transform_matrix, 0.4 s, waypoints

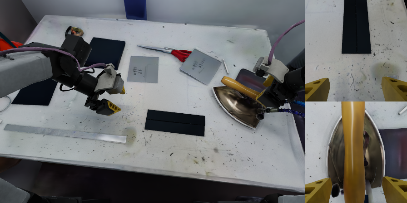R 347 -354 140, 27 24 -93, 82 -56 10, 57. L 313 103 125, -8 -74 -67, -99 10 1, 60. Camera 51 -10 600, 48 1 -88, 2 -100 0
right matrix: 0.499 0.823 0.272 0.347 0.795 -0.559 0.235 -0.354 0.346 0.099 -0.933 0.140; gripper: 0.057
left matrix: -0.056 -0.995 -0.084 0.313 -0.670 0.100 -0.736 0.103 0.740 0.015 -0.672 0.125; gripper: 0.060

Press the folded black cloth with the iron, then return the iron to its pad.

right matrix: 0.505 0.822 0.263 0.354 0.791 -0.563 0.240 -0.344 0.345 0.087 -0.934 0.107; gripper: 0.058
